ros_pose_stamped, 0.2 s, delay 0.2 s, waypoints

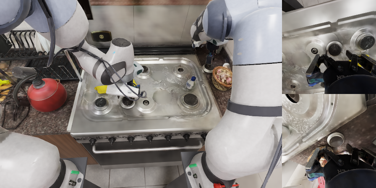R 620 -514 45, -16 -23 -96, 83 -55 -1, 77. L 364 35 48, -1 0 -100, 18 98 0, 78. Camera -107 2 719, 59 -5 -80, -6 -100 3
right_pose: {position: {x: 0.6203, y: -0.5136, z: 0.0453}, orientation: {x: 0.871, y: 0.470, z: -0.127, w: 0.064}}
right_gripper: {position: 0.0771}
left_pose: {position: {x: 0.3637, y: 0.0350, z: 0.0480}, orientation: {x: -0.092, y: -0.996, z: 0.001, w: 0.003}}
left_gripper: {position: 0.0778}

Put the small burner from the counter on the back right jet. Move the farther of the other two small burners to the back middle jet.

right_pose: {position: {x: 0.6209, y: -0.5147, z: 0.0507}, orientation: {x: 0.878, y: 0.460, z: -0.117, w: 0.061}}
right_gripper: {position: 0.0779}
left_pose: {position: {x: 0.3674, y: 0.0305, z: 0.0498}, orientation: {x: -0.086, y: -0.996, z: 0.000, w: 0.000}}
left_gripper: {position: 0.0779}
